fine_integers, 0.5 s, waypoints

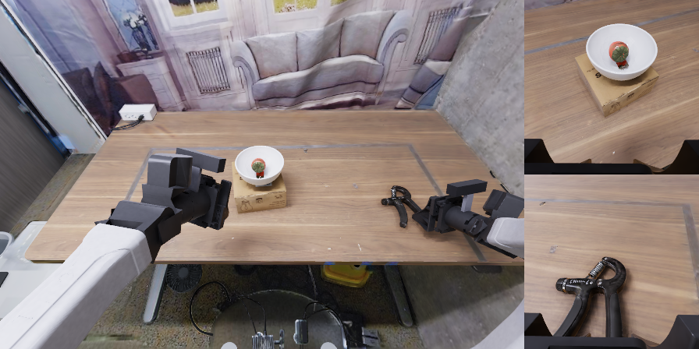R 418 -426 15, 84 24 -49, 23 -97 -8, 46. L 338 158 170, 71 -31 -63, -39 -92 2, 47. Camera 9 45 645, 69 1 -73, 0 -100 -2
41846,-42576,1534,-25555,-2459,-14694,4558,33776,15802,16971,26315,-5152,12397,4655

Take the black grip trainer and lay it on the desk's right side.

36854,-41854,13059,-25457,-2886,-15669,4576,33801,15793,16983,26317,-5147,12402,4618
